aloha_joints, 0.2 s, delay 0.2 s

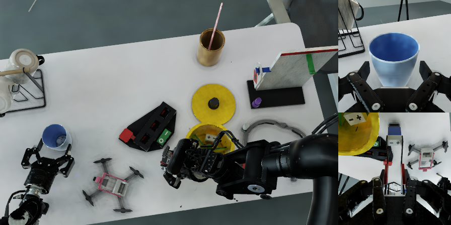R joints 100 -14 -33 102 -63 5 -20, 337 -3 175, 31 47 -83, -83 56 1, 40. L joints -28 31 -8 -43 -87 -37 16, 456 334 72, 88 -32 -34, -34 -94 -1, 87. Camera 184 16 1219, 27 -4 -96, -14 -99 0
[-0.492, 0.534, -0.135, -0.744, -1.522, -0.647, 0.285, 0.98, 1.744, -0.252, -0.584, 1.781, -1.092, 0.090, -0.343, 0.46]

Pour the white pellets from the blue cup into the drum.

[-0.510, 0.480, -0.146, -0.661, -1.540, -0.628, 0.322, 1.00, 1.744, -0.252, -0.584, 1.781, -1.092, 0.090, -0.343, 0.00]
